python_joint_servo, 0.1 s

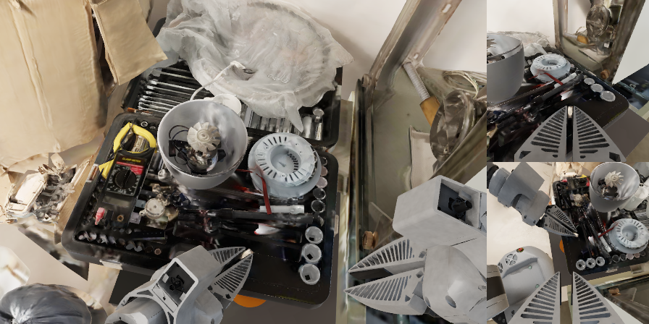R joints 24 -73 -76 -140 96 -70 -11, 380 -110 152, 18 33 -93, 88 -47 0, 19. L joints 35 64 60 -119 -48 13 5, 468 13 24, 55 -64 -54, -76 -65 0, 8. Camera 250 102 628, 54 -15 -83, -11 -99 11
right.servo_j([0.420, -1.270, -1.331, -2.435, 1.679, -1.227, -0.198])
right.gripper.move(0.019)
left.servo_j([0.604, 1.122, 1.039, -2.080, -0.839, 0.223, 0.089])
left.gripper.move(0.008)

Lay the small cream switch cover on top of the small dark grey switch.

left.servo_j([0.602, 1.123, 1.042, -2.082, -0.839, 0.232, 0.090])
left.gripper.move(0.004)
